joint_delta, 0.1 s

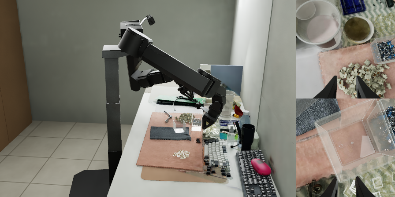R joints -61 23 96 -68 32 64 -35, 505 -127 39, -34 24 -91, 56 83 0, 22. L joints 6 -18 -36 115 13 17 -74, 468 82 140, 53 -24 -82, -41 -91 0, 24. Torso joints 50. Base. Camera 64 -1755 810, 7 94 -34, 100 -8 0

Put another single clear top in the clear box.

R505498500503500499502501 L500500500500500500500501 B500500500
